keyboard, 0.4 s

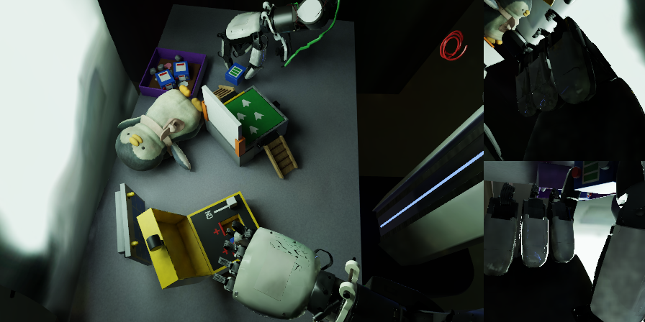R -6 637 605, -42 64 -64, 84 0 -55, 39, tips 41 104 69, 45 40 75, 24 75 5, 38 73 -10, 51 70 -25. L 25 490 97, -6 67 74, -92 -32 21, 35, tips 34 -99 76, 37 -39 78, 22 -73 12, 37 -72 -1, 51 -71 -14. Camera 678, 0 89 46, 100 0 0

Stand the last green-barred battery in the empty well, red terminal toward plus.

R> d2 r13 w8 i13 q6 l1 x39 L> z6
